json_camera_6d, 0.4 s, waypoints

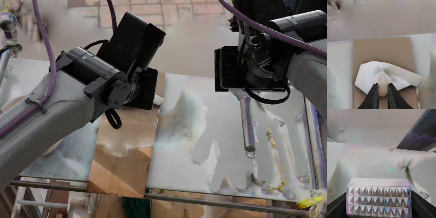R 134 -54 789, -7 11 99, 100 1 6, 60. L -58 -43 806, 7 -6 100, 98 17 -6, 9. Camera 714, 6 -56 -82
{"right": {"position": [0.134, -0.054, 0.789], "rotation": [-0.001, -0.993, 0.115, 0.998, 0.006, 0.065], "gripper": 0.060}, "left": {"position": [-0.058, -0.043, 0.806], "rotation": [0.164, -0.984, -0.075, 0.984, 0.169, -0.056], "gripper": 0.009}}

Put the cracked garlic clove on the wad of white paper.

{"right": {"position": [0.134, -0.053, 0.789], "rotation": [0.000, -0.993, 0.116, 0.998, 0.007, 0.062], "gripper": 0.040}, "left": {"position": [-0.056, -0.043, 0.832], "rotation": [0.130, -0.987, -0.091, 0.991, 0.131, -0.011], "gripper": 0.005}}
